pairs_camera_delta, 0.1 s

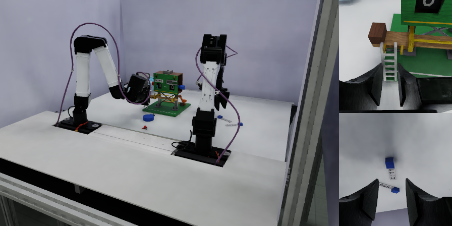R 253 -30 1359, -1 94 35, 80 -20 57, 44. L -121 -72 1431, 30 -18 94, 95 16 -28, 23. Camera 513, 0 -93 -36

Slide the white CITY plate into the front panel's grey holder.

R: position x=+0 y=+0 z=+0 grip=-1 | L: position x=+4 y=+0 z=+4 rotation rx=+0.2 ry=+0.3 rz=+0.4 grip=-15
